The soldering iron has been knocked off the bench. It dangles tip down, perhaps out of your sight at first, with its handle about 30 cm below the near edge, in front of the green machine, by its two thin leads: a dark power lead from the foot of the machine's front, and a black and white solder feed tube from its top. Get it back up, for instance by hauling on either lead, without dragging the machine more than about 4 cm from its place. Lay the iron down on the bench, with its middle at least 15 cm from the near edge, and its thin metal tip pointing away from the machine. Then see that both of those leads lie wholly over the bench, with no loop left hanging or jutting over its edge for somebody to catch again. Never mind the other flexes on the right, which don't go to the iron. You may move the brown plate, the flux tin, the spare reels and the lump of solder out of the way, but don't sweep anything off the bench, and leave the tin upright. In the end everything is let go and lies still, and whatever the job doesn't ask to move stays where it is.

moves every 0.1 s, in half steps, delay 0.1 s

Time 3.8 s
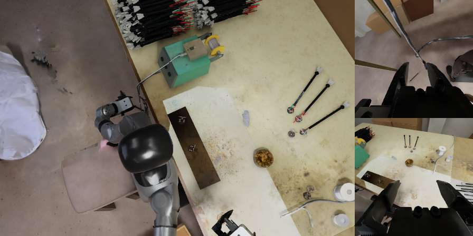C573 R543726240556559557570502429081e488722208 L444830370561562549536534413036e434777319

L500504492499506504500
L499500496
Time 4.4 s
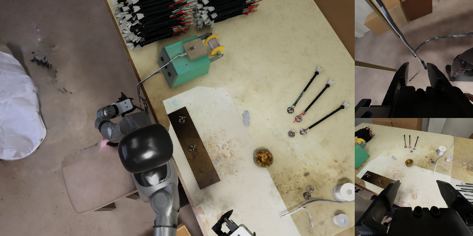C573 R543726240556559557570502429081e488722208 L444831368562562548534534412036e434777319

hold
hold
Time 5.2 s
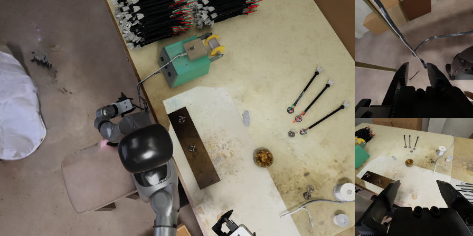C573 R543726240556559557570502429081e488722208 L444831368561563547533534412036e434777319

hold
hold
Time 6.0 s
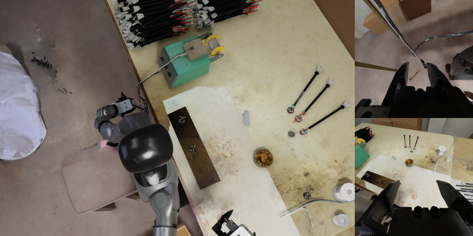C573 R543726240556559557570502429081e488722208 L444831368561563547533534412036e434777319

hold
L508500509
L516498515
L530498526
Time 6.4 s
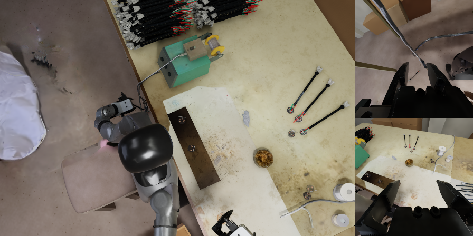C573 R543726240556559557570502429081e488722208 L444831369561563547533534412036e434777319

L537496535
L535496536
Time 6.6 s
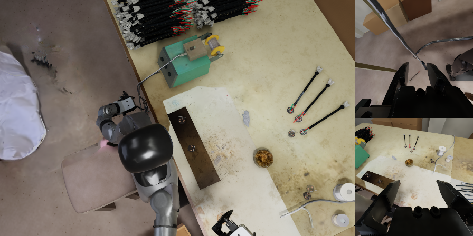C573 R543726240556559557570502429081e488722208 L447831371561563547533534412036e435778318

L532496531
L525500522
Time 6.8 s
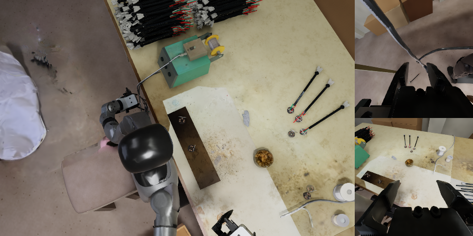C573 R543726240556559557570502429081e488722208 L450830374561563548534534412036e436779319

L522500517
L515500511
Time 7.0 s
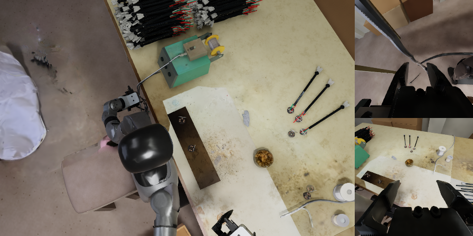C573 R543726240556559557570502429081e488722208 L452830376561563548534534412036e437780319

L514498510
L509500505
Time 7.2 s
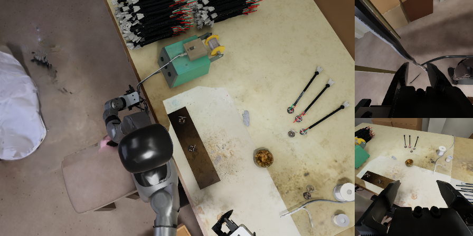C573 R543726240556559557570502429081e488722208 L452830377561563548534534412036e438780319

L508502502
L506502502
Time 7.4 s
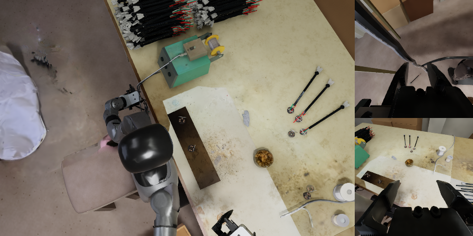C573 R543726240556559557570502429081e488722208 L453830377561563548534534412036e438780319

L506500502
L506500502
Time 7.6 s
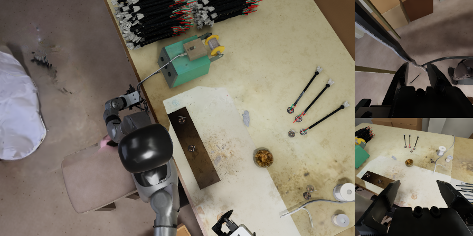C573 R543726240556559557570502429081e488722208 L453830377561563548534534412036e438780319

L505500504
L504500501
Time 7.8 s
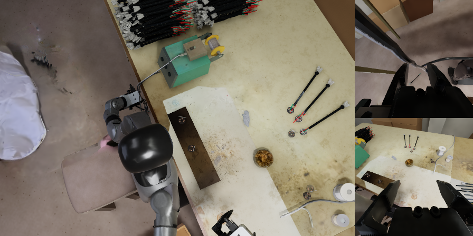C573 R543726240556559557570502429081e488722208 L453830377561563547533534412036e438780319

hold
hold
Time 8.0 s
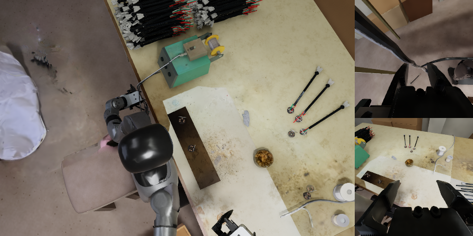C573 R543726240556559557570502429081e488722208 L453830377561563547533534412036e438780320

hold
hold
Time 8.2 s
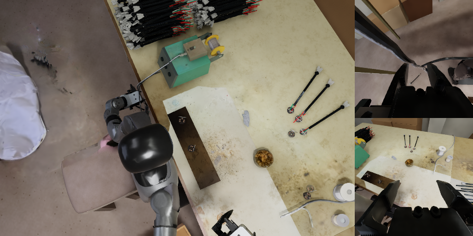C573 R543726240556559557570502429081e488722208 L454830377561563547533534412036e438780320

hold
hold
L500500500500500500463
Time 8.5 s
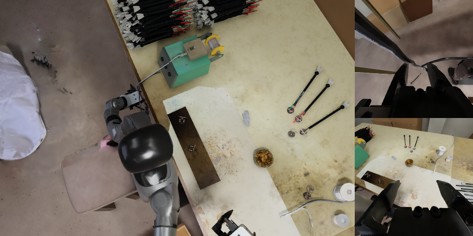C573 R543726240556559557570502429081e488722208 L454830377561563547533534412036e438780319

L500500500500498500463
L500500500500500500477
